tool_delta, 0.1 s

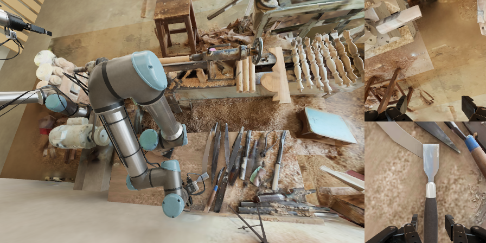R -134 832 -148, -1 100 0, 50 1 -87, 48. L -948 481 765, 16 89 44, -93 -1 36, 88. Camera 900, -18 94 28, 98 18 0

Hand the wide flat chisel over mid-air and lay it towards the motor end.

R495501521500500500499
